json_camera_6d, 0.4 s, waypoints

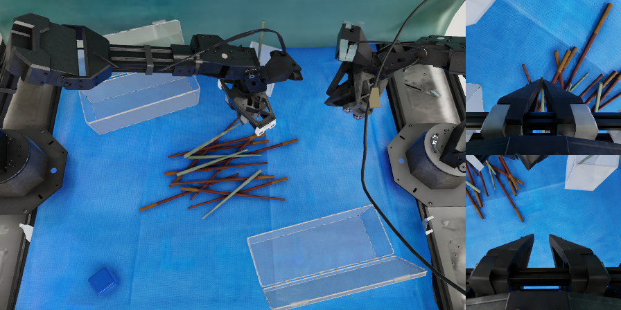R 212 -129 788, -55 24 80, 22 -89 41, 18. L 27 -83 845, 0 39 92, 57 76 -32, 2. Camera 798, 1 -42 -91
{"right": {"position": [0.212, -0.129, 0.788], "rotation": [-0.810, -0.396, -0.433, 0.216, -0.887, 0.408], "gripper": 0.018}, "left": {"position": [0.027, -0.083, 0.845], "rotation": [0.823, -0.521, 0.226, 0.567, 0.758, -0.323], "gripper": 0.002}}

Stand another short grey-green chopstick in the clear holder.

{"right": {"position": [0.212, -0.129, 0.788], "rotation": [-0.809, -0.397, -0.433, 0.217, -0.887, 0.409], "gripper": 0.018}, "left": {"position": [0.030, -0.088, 0.831], "rotation": [0.829, -0.522, 0.198, 0.558, 0.760, -0.333], "gripper": 0.000}}
